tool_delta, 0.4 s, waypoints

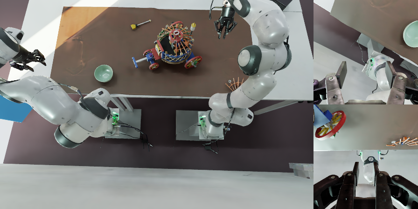R 409 869 666, -3 80 -59, 100 0 -5, 26. L -627 775 408, 1 100 1, 88 -1 48, 66. Camera 1142, 0 97 25, 100 0 0

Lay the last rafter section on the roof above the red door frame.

R490644609495467497499 L500500500500500500501
